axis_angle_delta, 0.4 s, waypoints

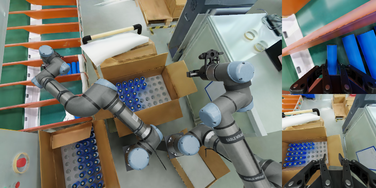R 382 -223 449, 48 -2 -88, -1 -100 2, 50. L 760 679 53, 10 30 -95, -30 -90 -31, 35. Camera 96 220 1083, 32 -18 -93, -23 -97 11

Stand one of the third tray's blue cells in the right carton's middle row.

right position: 0.0 0.0 0.0; gripper: 5.0
left position: 0.1 0.0 3.2; rotation: 0.82 -0.06 0.56 1.9; gripper: 0.0
